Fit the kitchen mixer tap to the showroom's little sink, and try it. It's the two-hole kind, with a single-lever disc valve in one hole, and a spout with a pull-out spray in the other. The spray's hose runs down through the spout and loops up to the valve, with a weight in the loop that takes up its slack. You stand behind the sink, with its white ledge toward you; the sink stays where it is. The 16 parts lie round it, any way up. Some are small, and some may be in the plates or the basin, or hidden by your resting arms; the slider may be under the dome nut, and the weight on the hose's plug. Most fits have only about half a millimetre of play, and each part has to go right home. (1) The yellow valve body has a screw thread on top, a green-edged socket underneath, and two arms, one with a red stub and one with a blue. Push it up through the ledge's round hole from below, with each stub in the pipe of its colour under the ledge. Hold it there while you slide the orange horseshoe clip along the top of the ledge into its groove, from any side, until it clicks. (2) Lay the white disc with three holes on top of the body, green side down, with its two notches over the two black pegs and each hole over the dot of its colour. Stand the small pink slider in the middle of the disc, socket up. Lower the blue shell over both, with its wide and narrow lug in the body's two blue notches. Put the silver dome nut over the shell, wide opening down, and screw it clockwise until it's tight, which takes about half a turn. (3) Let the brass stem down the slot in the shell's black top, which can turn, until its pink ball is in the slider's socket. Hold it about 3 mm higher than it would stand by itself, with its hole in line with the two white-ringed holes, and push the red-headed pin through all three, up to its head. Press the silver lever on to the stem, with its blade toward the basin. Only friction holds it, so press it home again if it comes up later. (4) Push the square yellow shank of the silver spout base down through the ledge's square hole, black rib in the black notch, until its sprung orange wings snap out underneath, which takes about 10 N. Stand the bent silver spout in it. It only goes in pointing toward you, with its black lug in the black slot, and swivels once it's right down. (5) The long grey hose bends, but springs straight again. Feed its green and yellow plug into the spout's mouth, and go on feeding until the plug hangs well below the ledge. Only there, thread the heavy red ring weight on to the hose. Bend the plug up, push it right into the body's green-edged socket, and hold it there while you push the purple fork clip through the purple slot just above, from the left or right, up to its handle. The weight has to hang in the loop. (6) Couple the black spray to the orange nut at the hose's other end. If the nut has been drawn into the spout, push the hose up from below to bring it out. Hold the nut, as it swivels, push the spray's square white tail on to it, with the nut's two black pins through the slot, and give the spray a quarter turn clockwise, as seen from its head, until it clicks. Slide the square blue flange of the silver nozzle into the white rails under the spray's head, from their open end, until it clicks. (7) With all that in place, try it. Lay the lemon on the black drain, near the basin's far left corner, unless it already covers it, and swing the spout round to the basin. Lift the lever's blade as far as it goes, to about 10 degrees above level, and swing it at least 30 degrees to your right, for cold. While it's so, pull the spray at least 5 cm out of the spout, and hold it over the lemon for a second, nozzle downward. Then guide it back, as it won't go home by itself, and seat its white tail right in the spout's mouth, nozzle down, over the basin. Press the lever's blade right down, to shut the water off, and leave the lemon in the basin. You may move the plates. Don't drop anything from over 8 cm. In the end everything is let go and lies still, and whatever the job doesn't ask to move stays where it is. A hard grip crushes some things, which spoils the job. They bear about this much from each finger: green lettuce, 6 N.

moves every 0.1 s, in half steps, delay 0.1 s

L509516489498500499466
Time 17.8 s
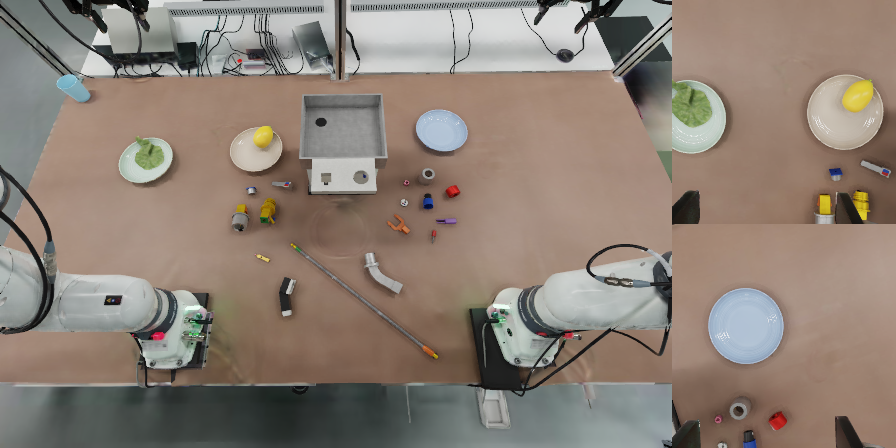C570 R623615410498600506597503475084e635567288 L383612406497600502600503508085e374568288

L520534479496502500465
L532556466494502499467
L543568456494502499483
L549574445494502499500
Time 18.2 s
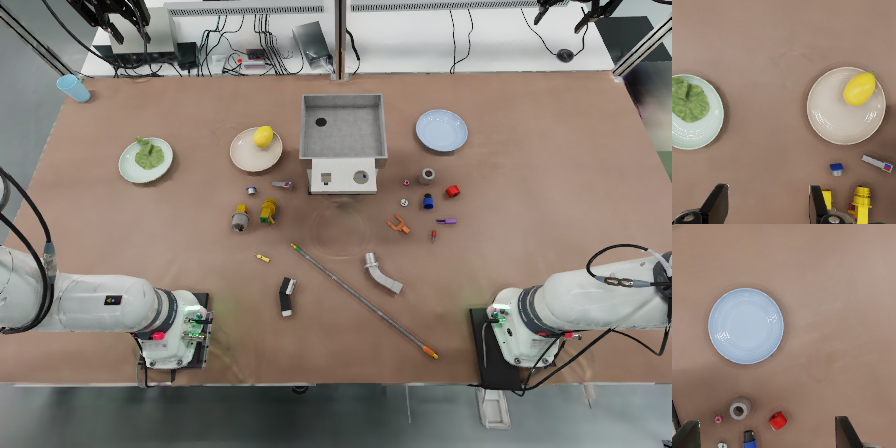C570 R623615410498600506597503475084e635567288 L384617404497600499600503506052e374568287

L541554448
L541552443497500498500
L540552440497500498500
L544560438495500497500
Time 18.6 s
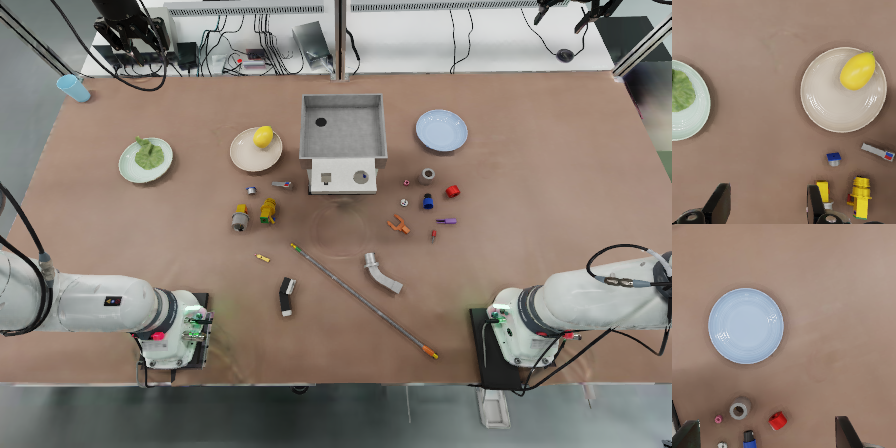C570 R623615410498600506597503475084e635567288 L390627399496600495600504505050e375567284

L539548446
L539552446498500496500
L540556445498500496500
L545562441497500498500
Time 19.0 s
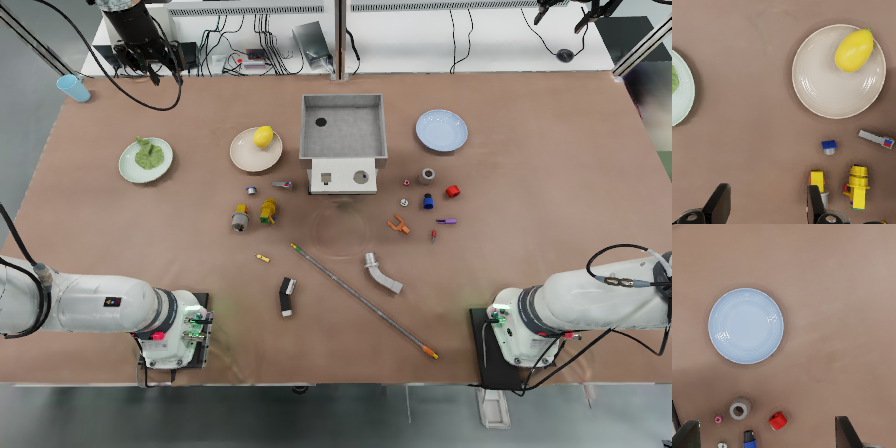C570 R623615410498600506597503475084e635567288 L395637393497600491600504503050e376566281

L538550448
L539550446497500498500
L543552444
L545560441496500495500
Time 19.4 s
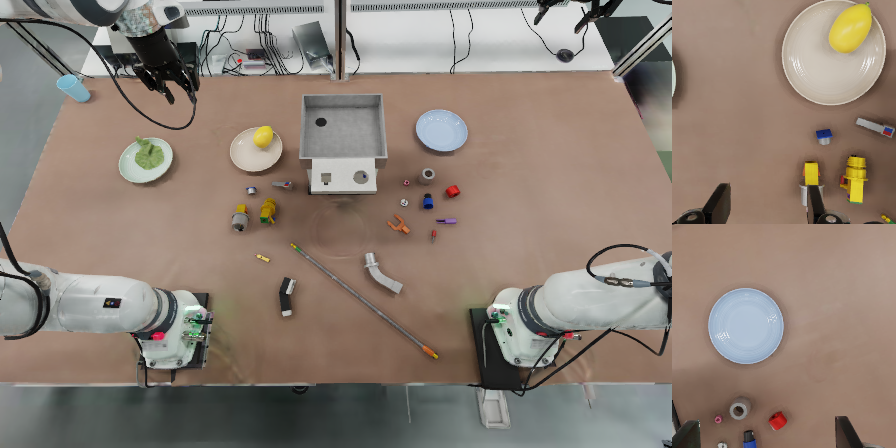C570 R623615410498600506597503475084e635567288 L400646388496599487600504502050e376566279

L538548448
L536550447497500498500
L539552446497500498500
L546558443497500498500
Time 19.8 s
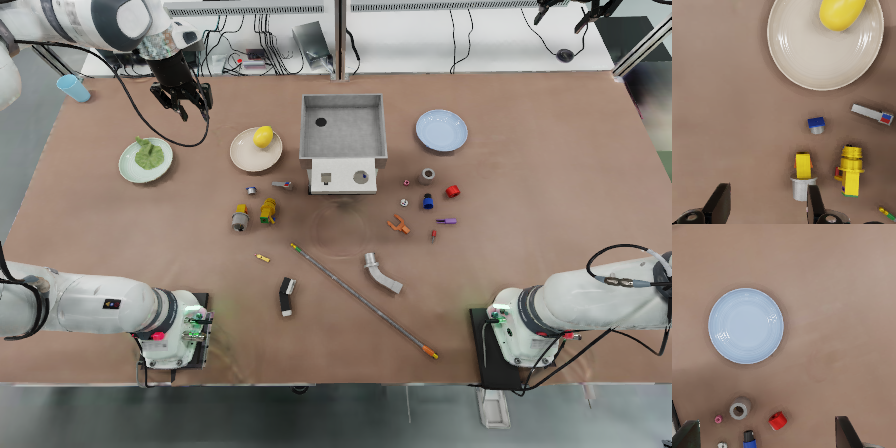C570 R623615410498600506597503475084e635567288 L405656382497599483600504500050e377566278

L539546451
L539548451498498496500
L540552449498498496500
L542560446495500497500
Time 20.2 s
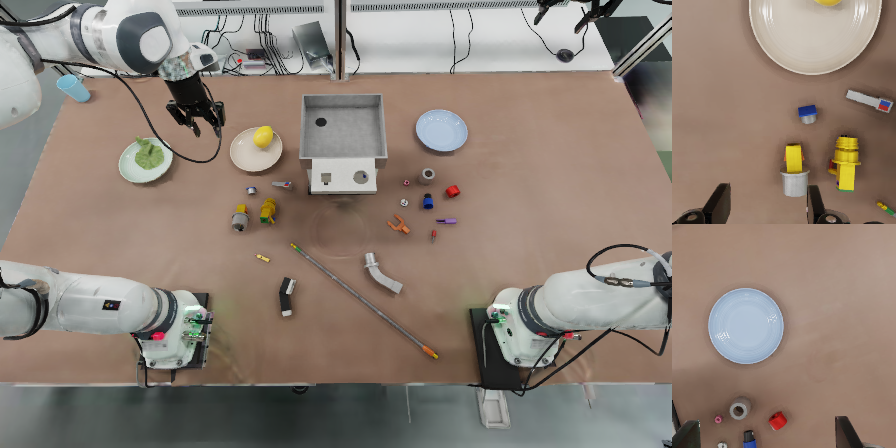C570 R623615410498600506597503475084e635567288 L411665376497598480600503499050e378566278

L537548454
L539552454497500498500
L543556456497498498500
L548566452495498497500
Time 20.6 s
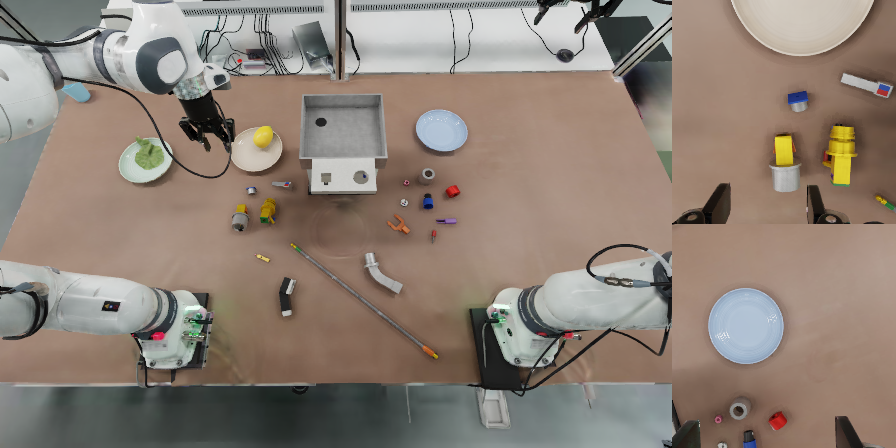C570 R623615410498600506597503475084e635567288 L415673369497597477600503498050e379566278

L542556462
L543560460495500497500
L545564460495500497500
L550570455492500498500
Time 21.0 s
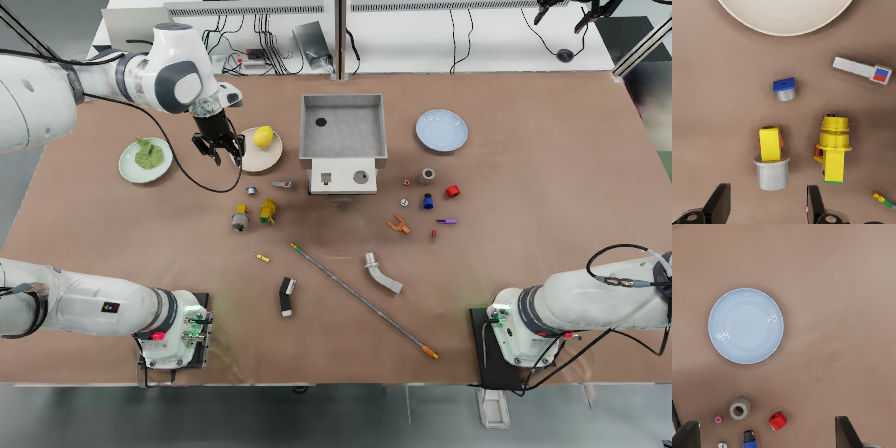C570 R623615410498600506597503475084e635567288 L420682363497596474600503497050e380566279

L543558463495500497500
L543560463494500499500
L544562461493498496500
L550570455492498498500
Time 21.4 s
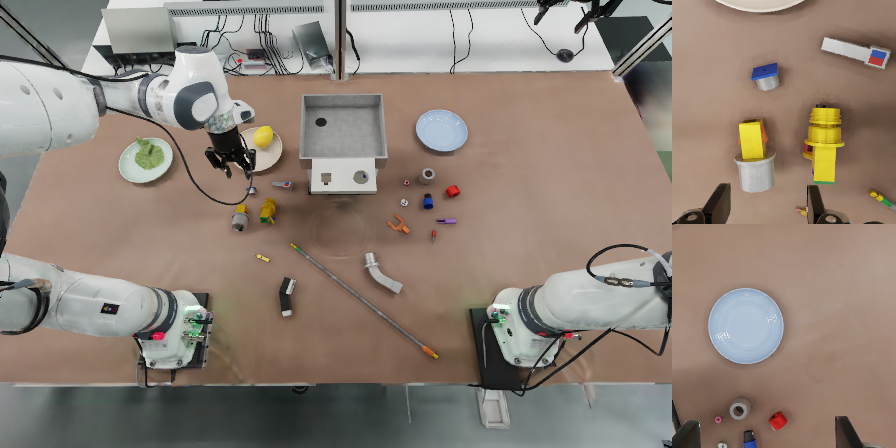C570 R623615410498600506597503475084e635567288 L425691357496595470600502496050e381567283

L542556462495498497500
L543560460494500499500
L543560460494500499500
L538550467
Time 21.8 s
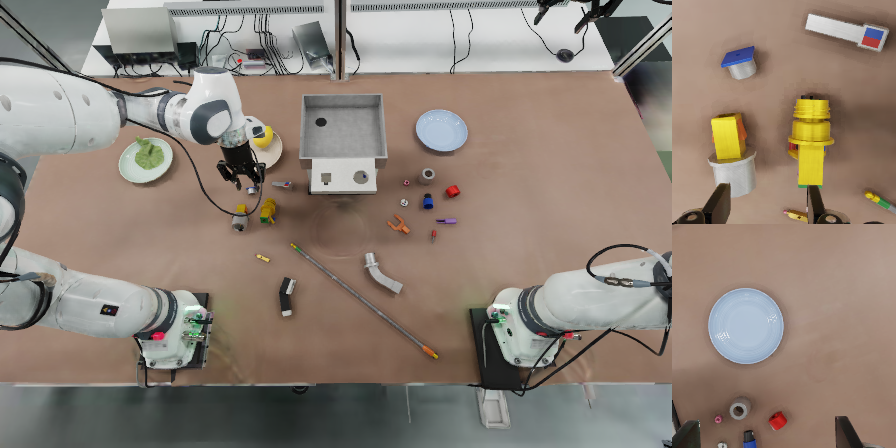C570 R623615410498600506597503475084e635567288 L430701352496594467600502495050e383569288

L538548467495498497500
L535542469
L528532477
L525528478497498498500
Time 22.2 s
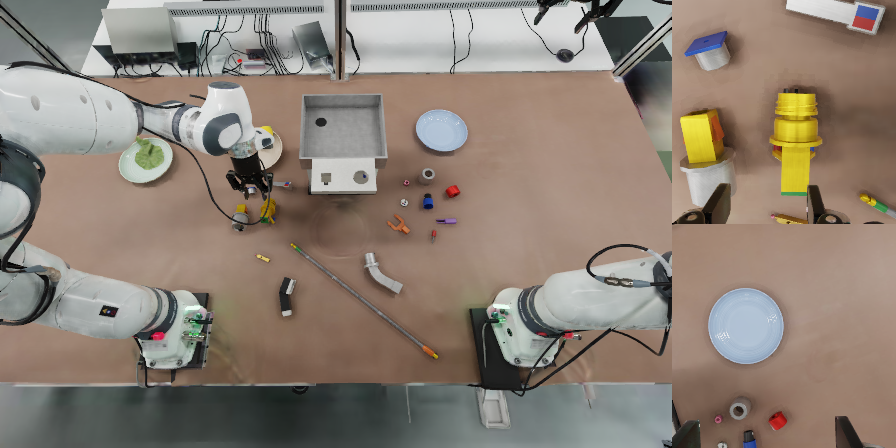C570 R623615410498600506597503475084e635567288 L434708348497593464600501494050e385570292

L524526479
L523520481
L524520484
L522518483
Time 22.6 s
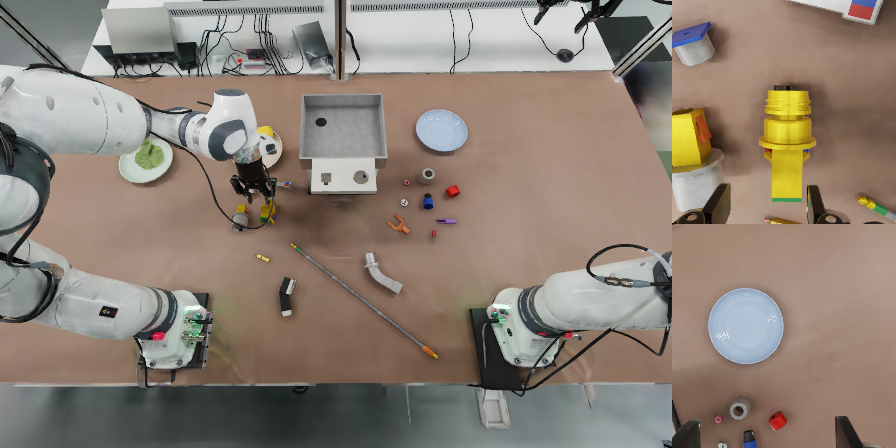C570 R623615410498600506597503475084e635567288 L436711346496593462600501493050e386572294

L518514485
L518514485498498499500
L518512485
L517512487
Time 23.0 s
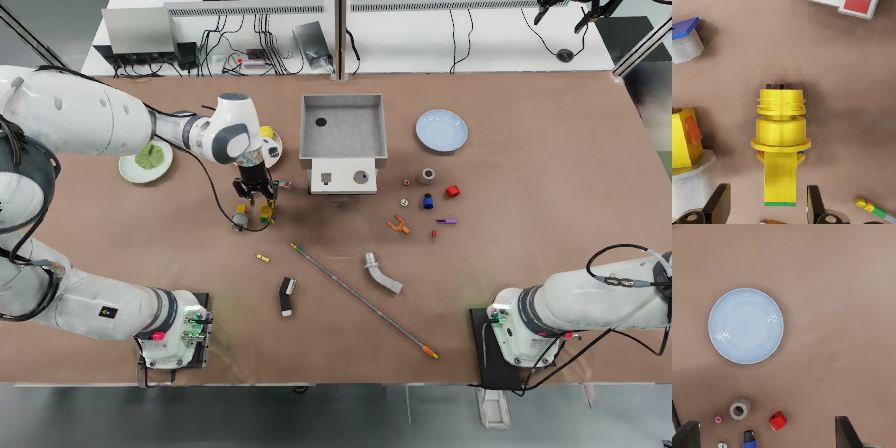C570 R623615410498600506597503475084e635567288 L437713344496592462600501493050e387572295

L519512488
L518510490
L518508490
L515506490
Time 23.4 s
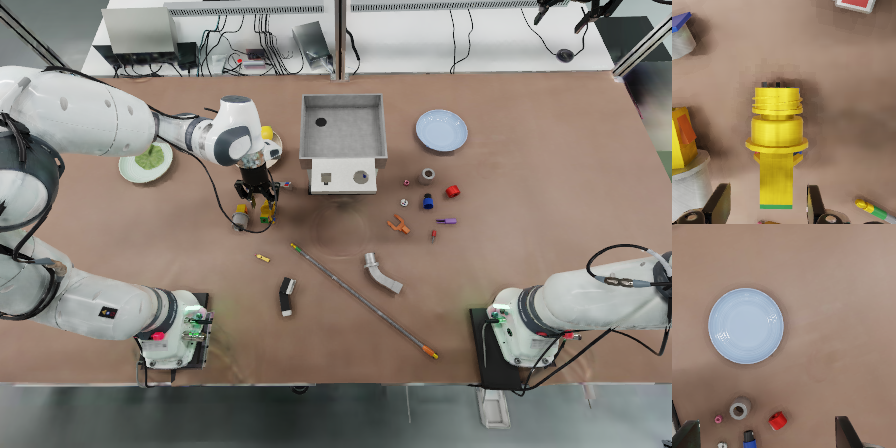C570 R623615410498600506597503475084e635567288 L438715344496592461600501493050e387573296

L514504492
L513502494
L511502493
L511502493
L511502493
L511502493
L511502493
L511502493
L506502494
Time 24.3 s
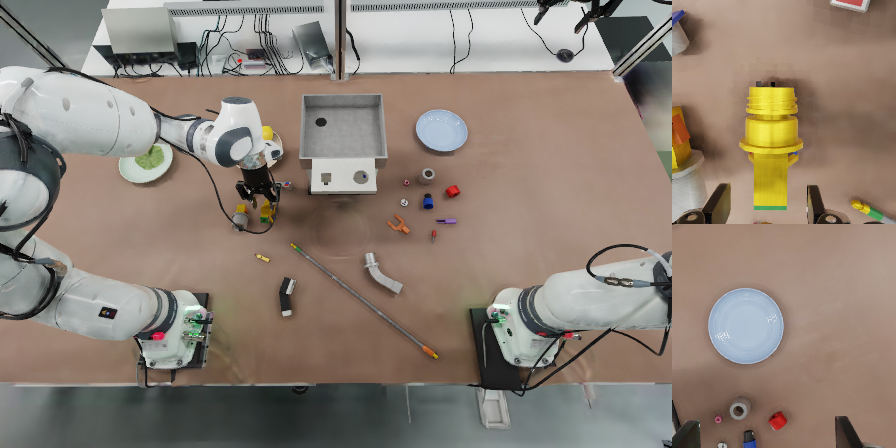C570 R623615410498600506597503475084e635567288 L439715343497592461600501493050e387573296

L502500497
hold
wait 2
L498510496
L497522493498500499500
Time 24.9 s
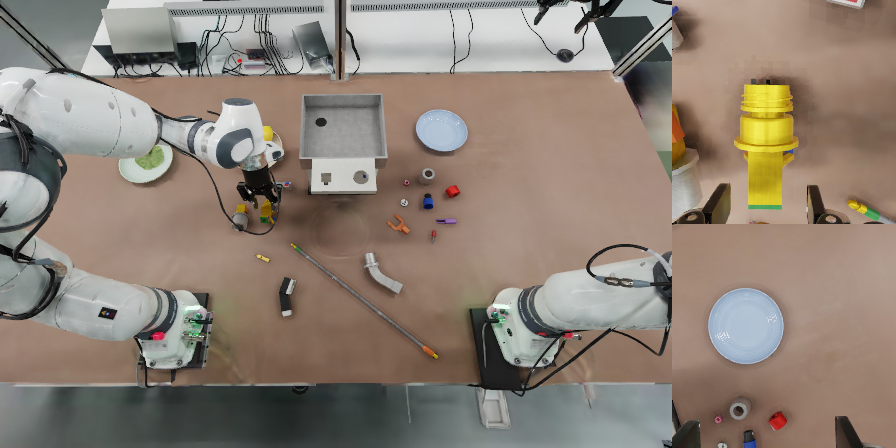C570 R623615410498600506597503475084e635567288 L440715343497592462600501494050e388573296

L495534490496502500500
L495540490
L497534493
L498530496
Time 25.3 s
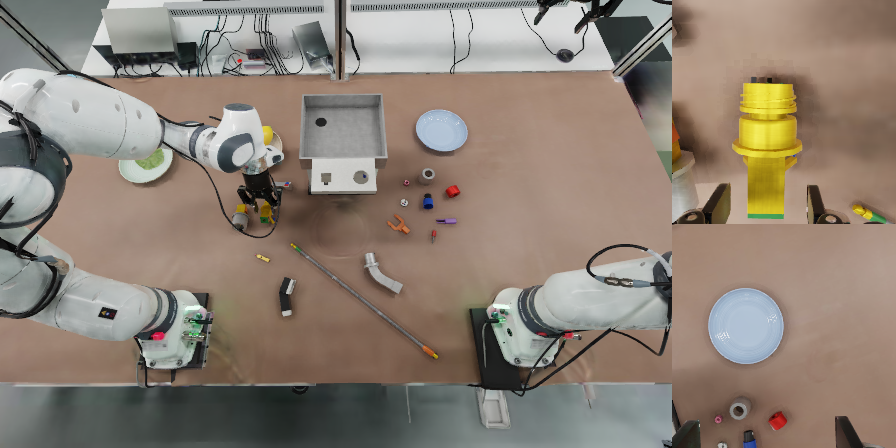C570 R623615410498600506597503475084e635567288 L439719341497592460600501494050e388574298

L497524498
L496518500
L493516500498504499500
L493516500
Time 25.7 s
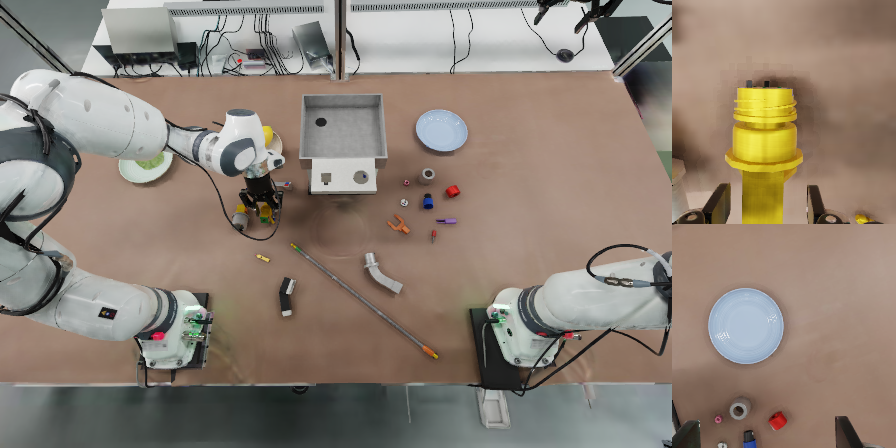C570 R623615410498600506597503475084e635567288 L439723340498591460600500495050e389575301

L493516500
L493514500
L492514502500506500500
L492512502500506500500
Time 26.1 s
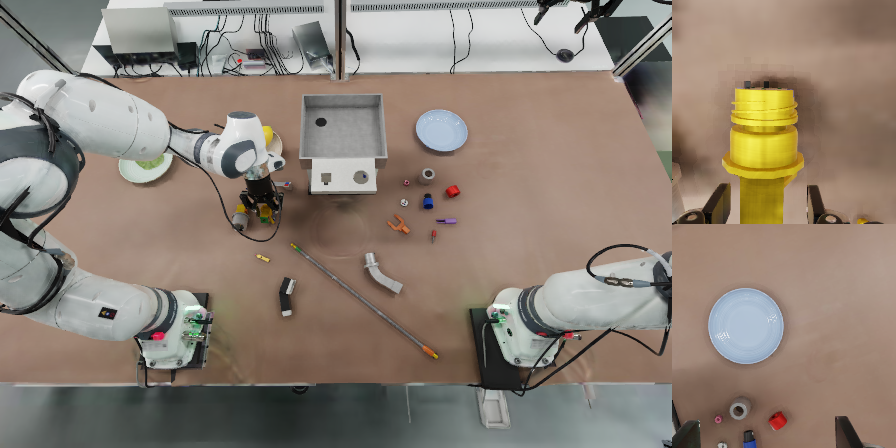C570 R623615410498600506597503475084e635567288 L439724339498591459600500495050e389576302

L492510505500506500500
L492508505500506500500
L492506505500506500500
L492506505500506500500
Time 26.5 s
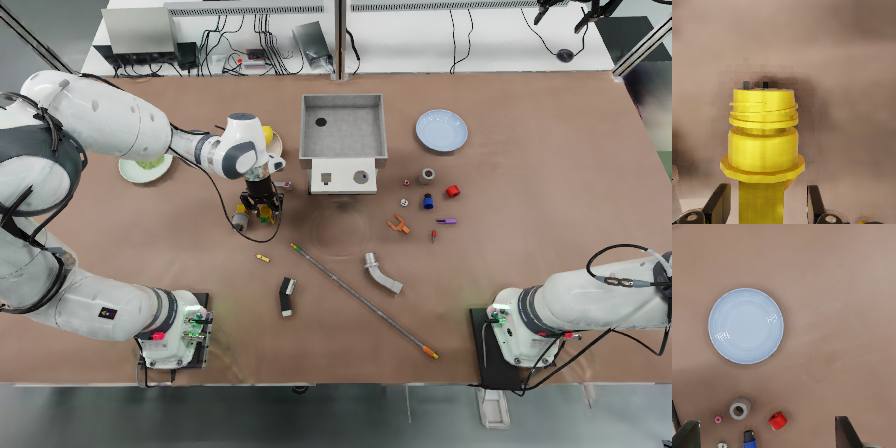C570 R623615410498600506597503475084e635567288 L439726339498591459600500495050e389576302

L491504507500506500500
L491504507500506500500
L493504508500506500500
L493504508500506500500
L493504508500506500500
L493502508500506500500
L493502508500506500500
L493502508
L493502508
L496502507
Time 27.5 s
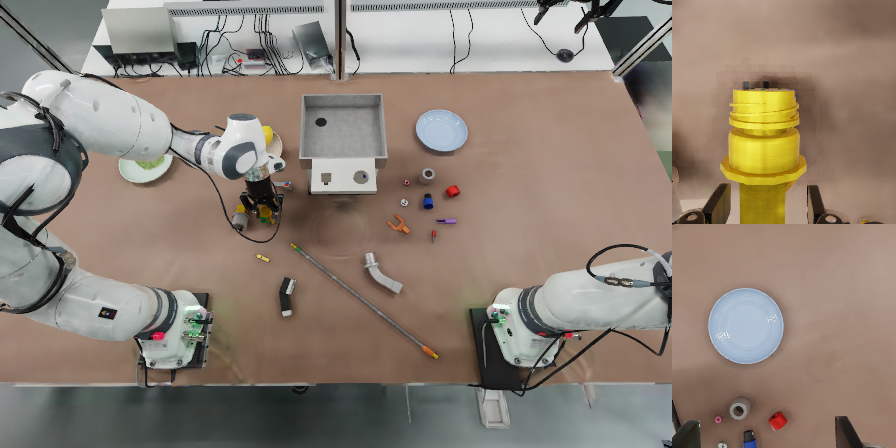C570 R623615410498600506597503475084e635567288 L439726339498591458600500494050e389577303

L496502507
L499500506
L500500504
L500500504
L500500504
L500500504
L500500504
L501500505
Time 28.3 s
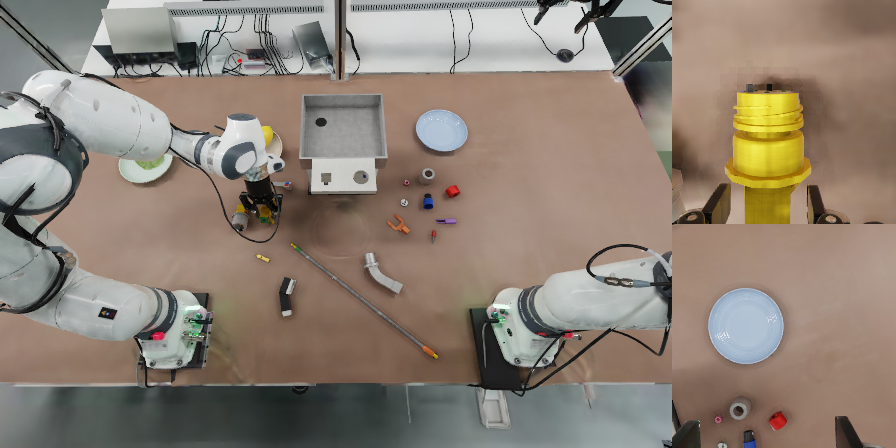C570 R623615410498600506597503475084e635567288 L438726339497591459600500493050e389577303

L502500504
hold
hold
hold
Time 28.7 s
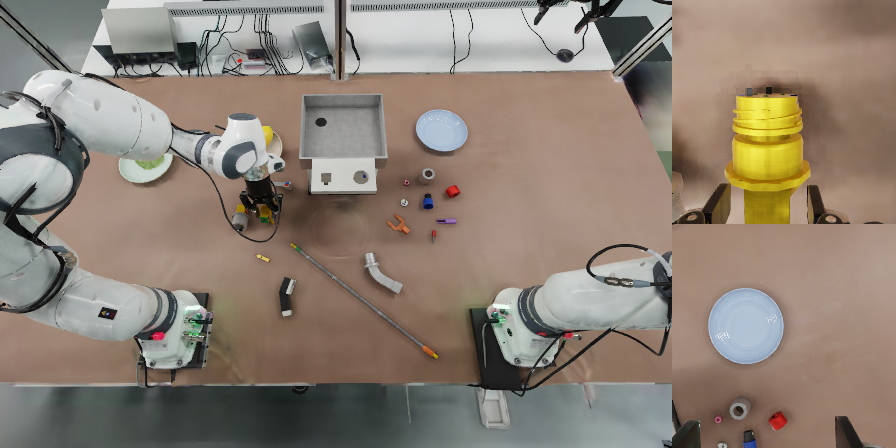C570 R623615410498600506597503475084e635567288 L438726339497591459600500492050e389577303

hold
L500498500500500500460
L500498500500500500460
L498498499500500500460
L498498499500500500467
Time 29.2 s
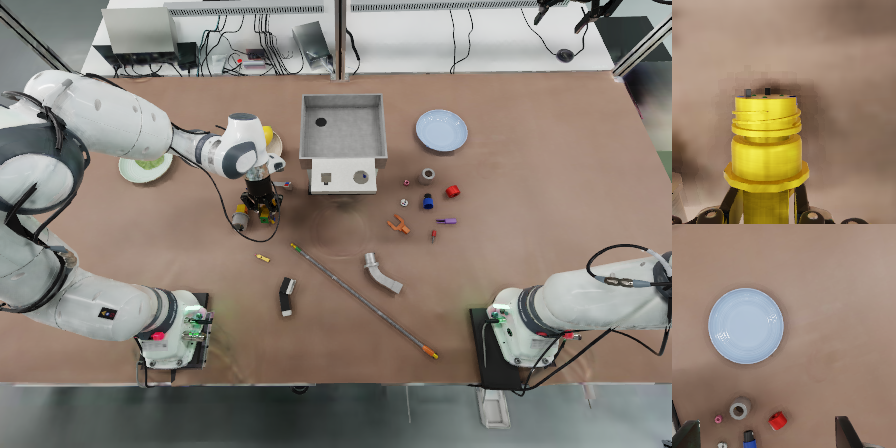C570 R623615410498600506597503475084e635567288 L438726340497591459600500492031e389577303

L498498499500500500472
L498498499500500500472
L498498499500500500472
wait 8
L498498499500500500514
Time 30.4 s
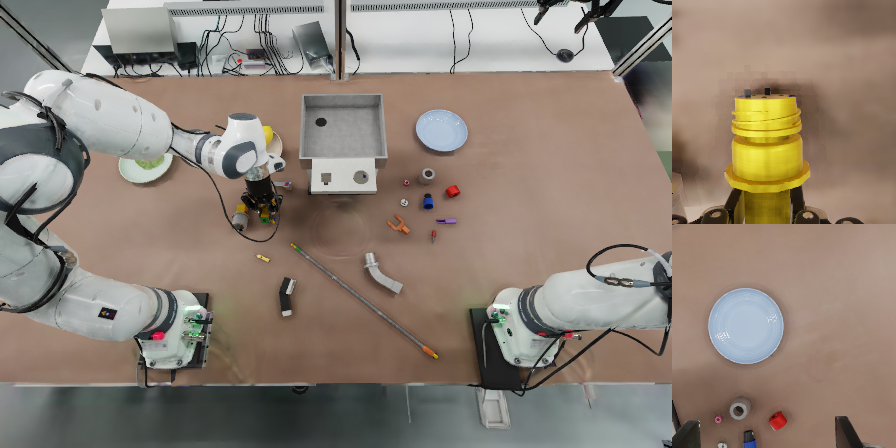C570 R623615410498600506597503475084e635567288 L438726340497591459600500492029e389577303

L498498499500500500510
L498498499500500500510
hold
hold
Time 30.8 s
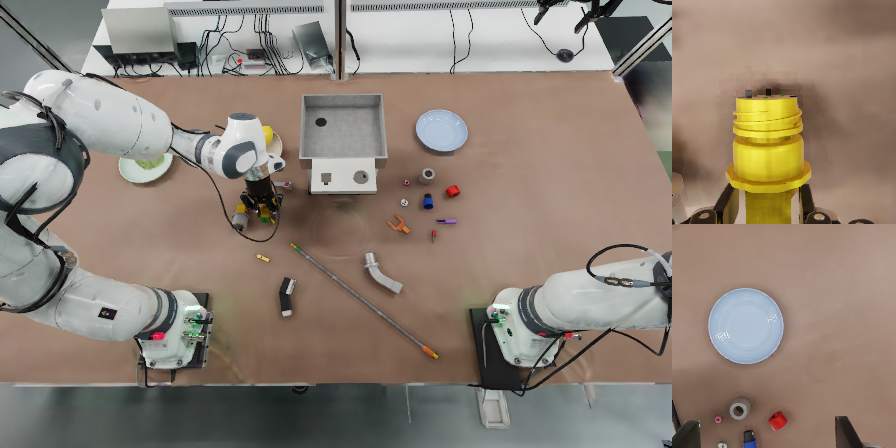C570 R623615410498600506597503475084e635567288 L438726340497591459600500492039e389577303

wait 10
L500496500
L502492501
L502492501
L501492503
L502492504
L502494504
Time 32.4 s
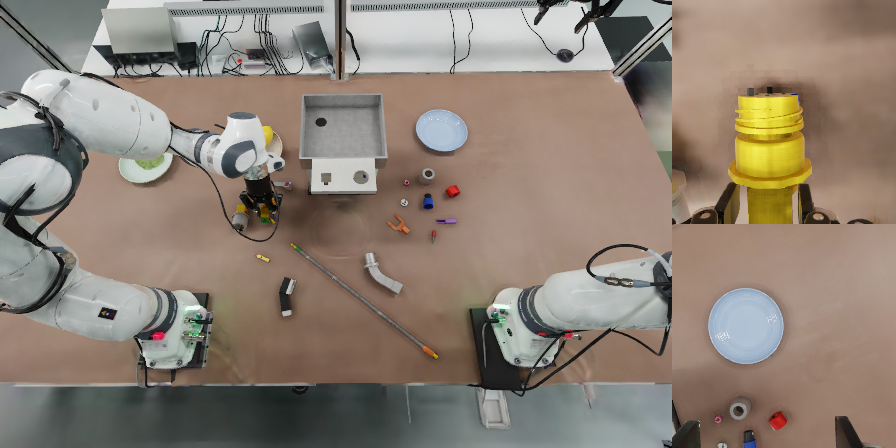C570 R623615410498600506597503475084e635567288 L438725340497591459600500492038e389577303

L502496501
L502496501
hold
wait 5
L502500501500500500462
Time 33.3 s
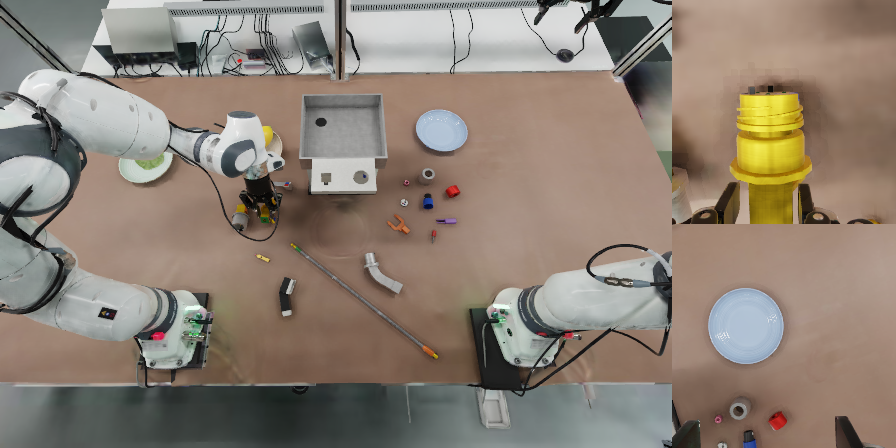C570 R623615410498600506597503475084e635567288 L438725340496591459600500492038e389576302

L502500501500500500462
L502500501500500500463
L502500501500500500474
L502500501500500500474
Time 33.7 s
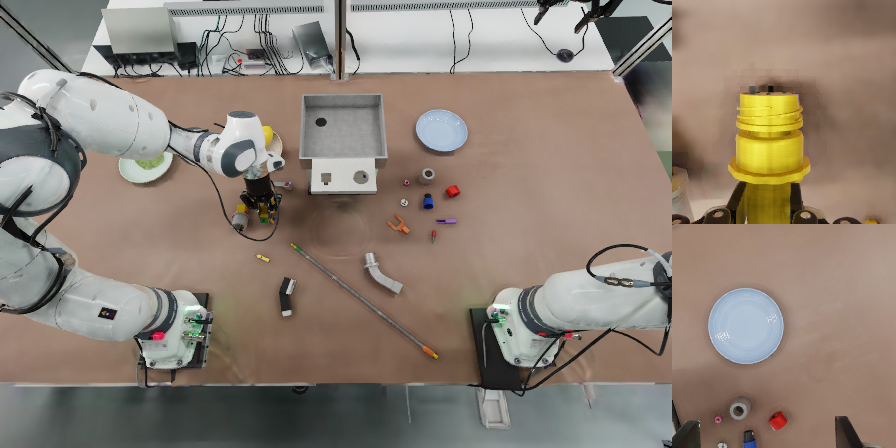C570 R623615410498600506597503475084e635567288 L438725340496591459600500492026e389576301

L502500501500500500474
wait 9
L502480501
L501458498
L512438484516498500490
L519422472531498500490
L529432459545496499490
L534450451554494500490
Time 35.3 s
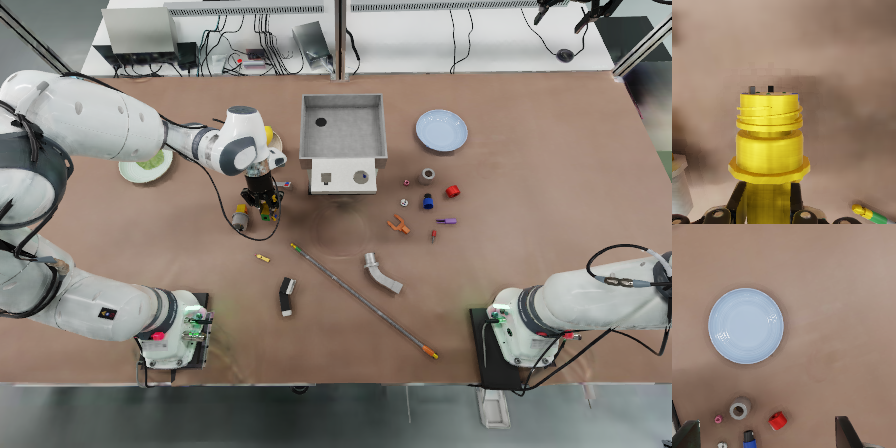C570 R623615410498600506597503475084e635567288 L440719340496592462600500490026e389574298

L534468451559494498490
L533478457559494498490
L534482467559494498490
L539482474559494498490
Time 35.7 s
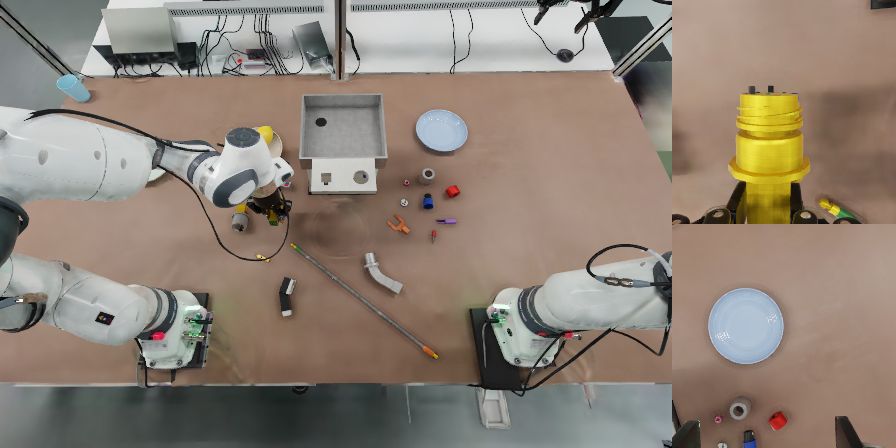C570 R623615410498600506597503475084e635567288 L450713333497600492600503492026e388567279

L546480481559494496490
L554478481555496493490
L560478482555496491490
L562476486555496491490
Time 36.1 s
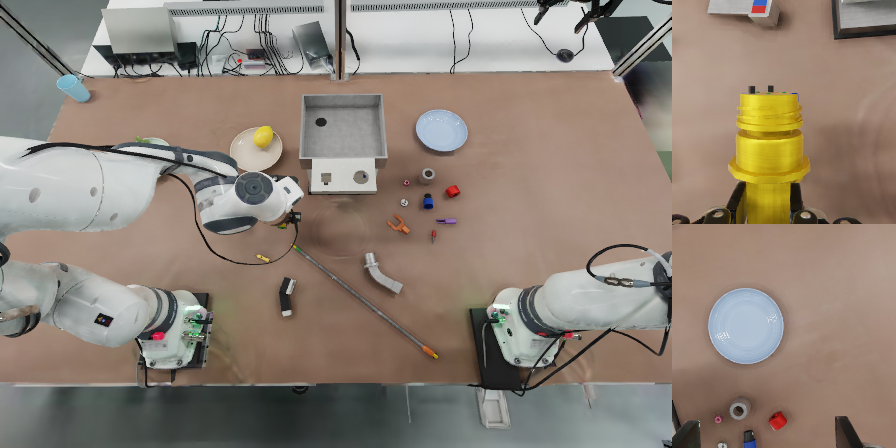C570 R623615410498600506597503475084e635567288 L457711330495597522600506494026e388566272

L568476492555496491490
L574474498555498491490
L586474500554498492490
L595482497549498492490
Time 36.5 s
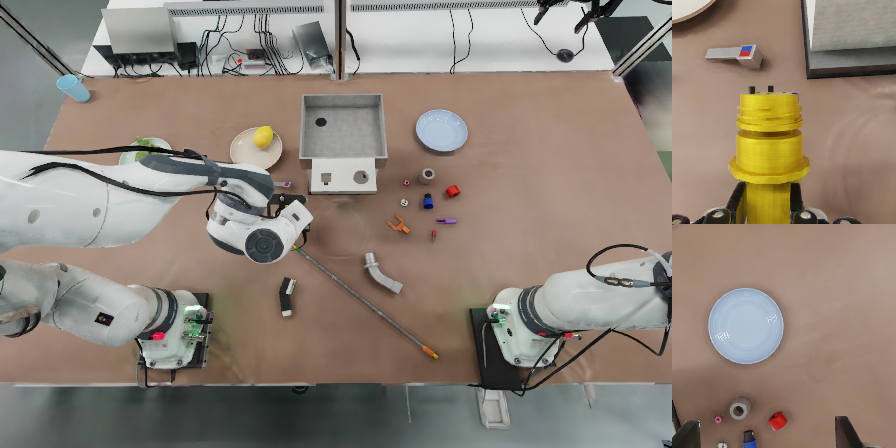C570 R623615410498600506597503475084e635567288 L463708329496588547600506497026e389566270

L601492491546498493490
L605500488544498493490
L605508488543498495490
L606514491543498495490
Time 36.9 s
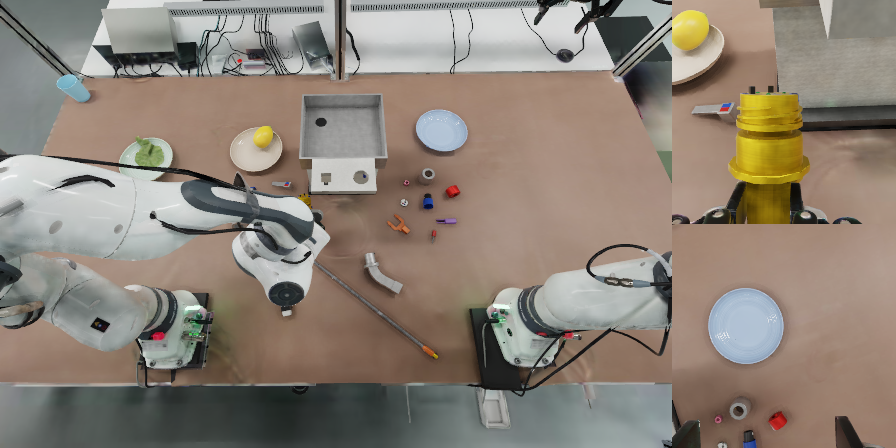C570 R623615410498600506597503475084e635567288 L476701330497567575600505499026e397569276

L606518494543500495490
L605520496543500495490
L605522500543498498490
L602522505545496499490
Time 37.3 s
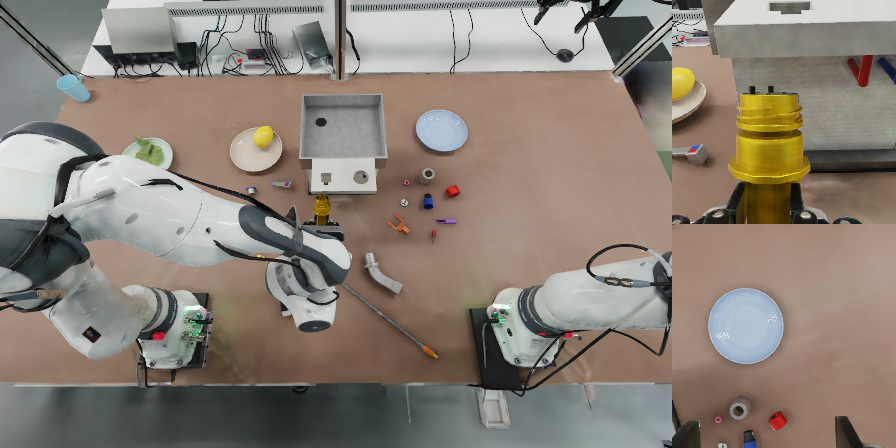C570 R623615410498600506597503475084e635567288 L490697330499544590600503500026e412578285

L604522509548496498490
L606522510548498498490
L578528507533498499490
L571526514528498500490
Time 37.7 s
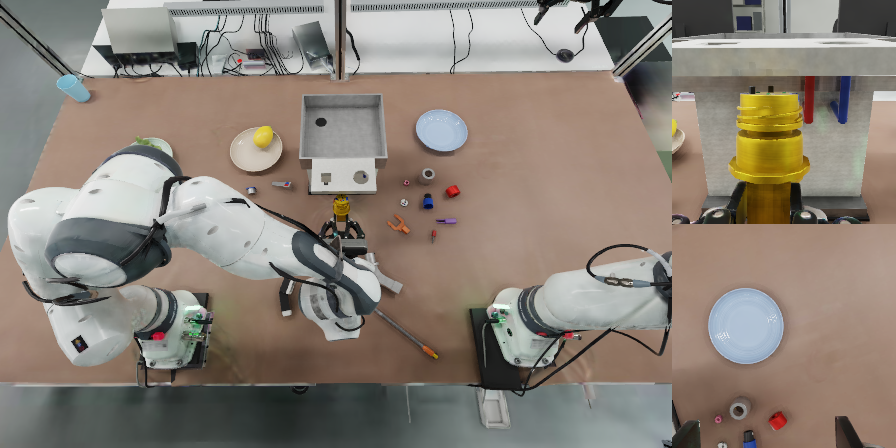C570 R623615410498600506597503475084e635567288 L504695332498520598600501502026e428591288

L571520526531498500490
L565510544528498500490
L553514548522498502490
L536520538513500505490
